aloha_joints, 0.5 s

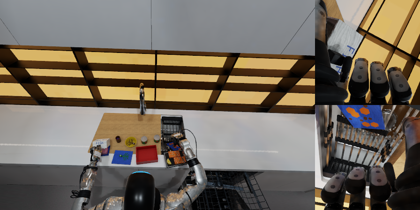R joints -60 -63 41 13 -14 3 46, 391 -183 117, -4 16 -99, -98 -17 1, 52, tips -10 -63 143, -9 -130 145, 3 -82 91, 19 -84 92, 32 -91 84. L joints 19 68 14 -8 88 4 -1, 315 386 101, 50 64 -59, 87 -32 38, 65, tips -9 62 141, -9 144 141, 6 89 85, 19 95 84, 32 100 78. Camera -66 -42 963, 71 -1 -71, 1 -100 3
[0.323, 1.184, 0.245, -0.138, 1.533, 0.078, -0.018, 0.79, -0.009, 0.062, 0.141, -0.009, 0.144, 0.141, 0.006, 0.089, 0.085, 0.019, 0.095, 0.084, 0.032, 0.100, 0.078, -1.040, -1.101, 0.718, 0.221, -0.250, 0.059, 0.804, 0.64, -0.010, -0.063, 0.143, -0.009, -0.130, 0.145, 0.003, -0.082, 0.091, 0.019, -0.084, 0.092, 0.032, -0.091, 0.084]

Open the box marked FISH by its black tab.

[-0.090, 1.272, 0.015, 0.113, 1.462, -0.142, -0.089, 0.83, -0.009, 0.063, 0.141, -0.009, 0.143, 0.141, 0.006, 0.089, 0.085, 0.019, 0.095, 0.084, 0.032, 0.100, 0.078, -1.040, -1.101, 0.718, 0.221, -0.250, 0.059, 0.804, 0.68, -0.010, -0.063, 0.143, -0.009, -0.129, 0.145, 0.003, -0.082, 0.091, 0.019, -0.084, 0.092, 0.032, -0.091, 0.085]
